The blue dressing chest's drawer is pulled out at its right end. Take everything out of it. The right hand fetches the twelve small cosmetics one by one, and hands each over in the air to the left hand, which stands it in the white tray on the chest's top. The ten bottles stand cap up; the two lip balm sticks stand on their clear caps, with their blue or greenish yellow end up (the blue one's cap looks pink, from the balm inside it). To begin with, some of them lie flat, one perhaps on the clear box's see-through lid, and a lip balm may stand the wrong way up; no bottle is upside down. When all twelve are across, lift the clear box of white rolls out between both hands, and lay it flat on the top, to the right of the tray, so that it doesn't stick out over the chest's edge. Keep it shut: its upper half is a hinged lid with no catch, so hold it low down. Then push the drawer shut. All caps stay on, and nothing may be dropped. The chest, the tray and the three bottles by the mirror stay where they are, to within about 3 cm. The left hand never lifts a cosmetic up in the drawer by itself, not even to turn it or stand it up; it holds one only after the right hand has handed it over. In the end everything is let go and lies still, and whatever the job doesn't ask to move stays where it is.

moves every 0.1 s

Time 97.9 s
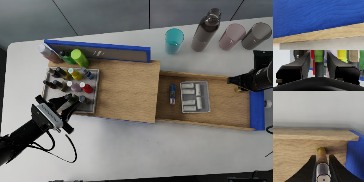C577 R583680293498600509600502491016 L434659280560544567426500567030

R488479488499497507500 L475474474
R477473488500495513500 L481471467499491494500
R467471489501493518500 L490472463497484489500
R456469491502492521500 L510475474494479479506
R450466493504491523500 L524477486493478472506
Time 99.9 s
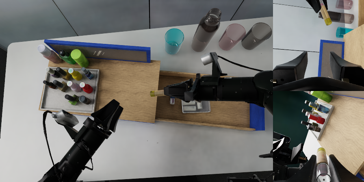C577 R510634280409539509540584537016 L477633271559508580506599486041

R465469494508499516500 L548486518483500473500
R474478495505499511500 L536490518489499483500
R481485495504499506500 L525493517494499490500
R489490496502499503500 L513496511498499496500
R494494497 L507497506
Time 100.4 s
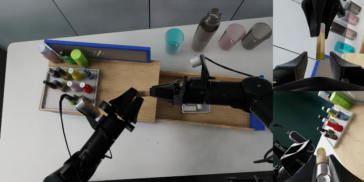C577 R500628279404526511528587541016 L490631278560506580529591471041

R497494497 L503496503
R498494497 L502495502
R498494497 L502494502
R497493498 L502495502
R497494498 L502496502
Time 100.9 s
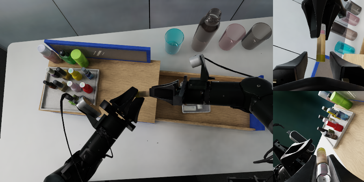C577 R500628278404526511528587541016 L491630279560505580530591471041

R498494498 L501497501
R499495499 L500498500
R499496499
R499497499
R500497500
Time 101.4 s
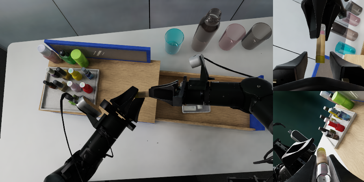C577 R500627278404526510528587541016 L491630279560505580530591472041

R500498500
hold
hold
hold
L500500500500500501500
L501500500500499502500
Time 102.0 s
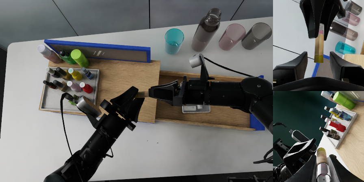C577 R499626278404525510527587542016 L491630279560506580529591472041

L501500500500499502487
L500499500500499502487
L500499501500500501475
L501499501500500500481
L501500501500500500490
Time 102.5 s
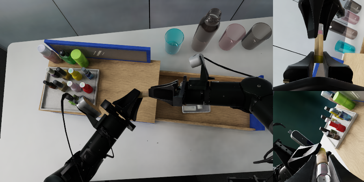C577 R499626278404525510527587542016 L491630279559507580528592472016

L500500501500500500495
R500500500500500500522 L500500500500500500495
R500500500500500500522 L500500500500500500495
R504499499501500500512 L499500500500500501505
R507499498 L497499500501499502500
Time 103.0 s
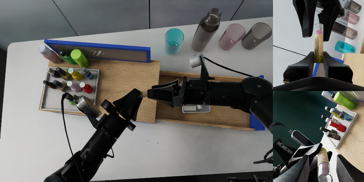C577 R500626278404524510526587542036 L491630279559507580527592472016

R515498495503499496500 L491497501502499505500
R522499492503498493500 L486494502503498508500
R530503486505496487500 L474492501505497516500
R534506482506495484500 L465491500507497522500
R533511482506493479511 L455493498508496529500
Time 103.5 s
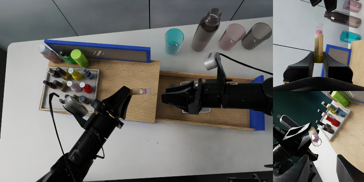C577 R510624274407535508534578552039 L482625280554511583512597479016

R530515483506492476511 L450496495509496534500
R521521489507490475506 L447499493509496537500
R515526495507488474500 L446501491508496539500
R507533503508486475509 L446503490507496540500
R501540508508486476509 L445505490505496540500
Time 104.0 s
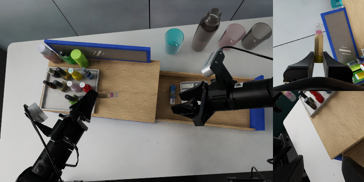C577 R516631271422563499545556570053 L460621277539525588463592490016

R501548514509486477514 L445506492503496540500
R502552519511486478510 L446504493502496540500
R505555522512485479515 L448502494502498542500
R506556522513485480511 L449501495501499543500
R507556522513484481515 L450503497499500543500
